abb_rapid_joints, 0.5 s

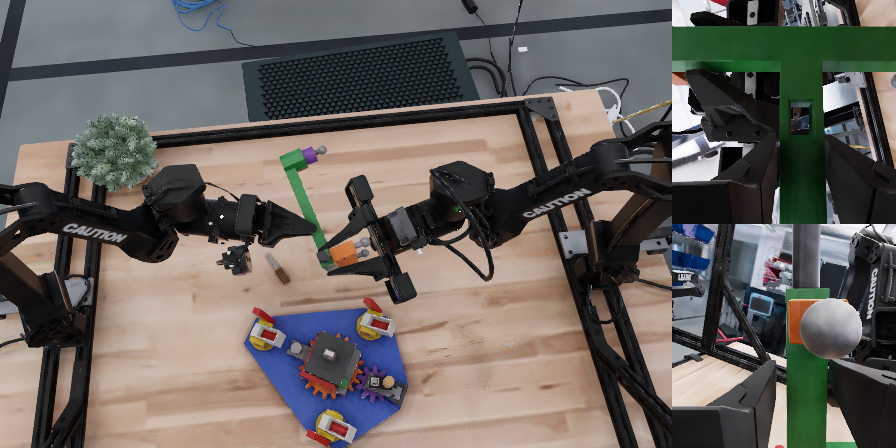R joints -8 96 39 63 -27 -12, -6 1 237, -32 95 8, 93 29 25, 29. L joints 22 96 32 66 35 105, 60 27 199, -24 -97 0, 27 -7 -96, 22. Camera -247 8 884, 41 -3 -91, -10 -99 -2
T_ROB_R: MoveAbsJ [-7.9,96.4,38.6,63.5,-27.4,-11.8], vmax, fine, tool0;
T_ROB_R: g_MoveTo 29.1;
T_ROB_L: MoveAbsJ [22.4,96.1,32.3,66.3,35.2,105.1], vmax, fine, tool0;
T_ROB_L: g_MoveTo 22.0;

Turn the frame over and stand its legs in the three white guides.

T_ROB_R: MoveAbsJ [-8.1,96.0,38.4,62.4,-27.4,-11.8], vmax, fine, tool0;
T_ROB_R: g_MoveTo 28.9;
T_ROB_L: MoveAbsJ [22.3,96.3,32.5,67.0,35.2,105.1], vmax, fine, tool0;
T_ROB_L: g_MoveTo 11.2;
